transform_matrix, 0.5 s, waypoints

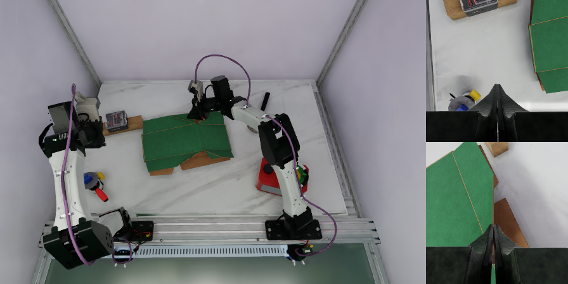R 446 84 129, 13 92 -38, 96 -21 -19, 3. L 267 367 239, 70 0 -72, 0 -100 0, 0. Camera -184 -6 960, 51 -1 -86, -1 -100 0
right matrix: 0.257 0.958 0.129 0.446 0.336 -0.214 0.917 0.084 0.906 -0.192 -0.377 0.129; gripper: 0.003
left matrix: 0.718 0.001 0.696 0.267 0.002 -1.000 -0.001 0.367 0.696 0.002 -0.718 0.239; gripper: 0.000

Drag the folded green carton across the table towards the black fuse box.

right matrix: 0.165 0.958 -0.234 0.422 0.391 0.154 0.907 0.111 0.905 -0.242 -0.349 0.124; gripper: 0.000
